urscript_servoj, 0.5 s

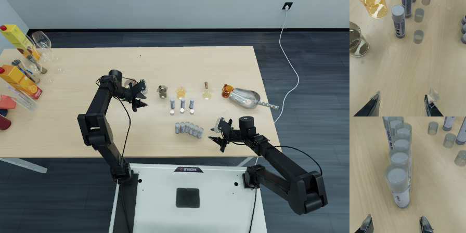R joints 17 57 21 -9 -42 -33, 205 -118 89, 28 80 -53, 94 -35 -3, 45. L joints 5 98 81 -64 41 78, 354 226 145, 16 -65 -74, -97 -26 2, 43. Camera -159 45 957, 47 3 -88, 3 -100 -1
servoj([0.2954, 0.9871, 0.3741, -0.1602, -0.7321, -0.5841]) # right
rq_move(124) # right
servoj([0.0819, 1.7048, 1.4169, -1.1165, 0.7112, 1.3577]) # left
rq_move(130) # left

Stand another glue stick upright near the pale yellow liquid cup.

servoj([0.2893, 1.0803, 0.2953, 0.0286, -0.7602, -0.5967]) # right
rq_move(123) # right
rq_move(128) # left
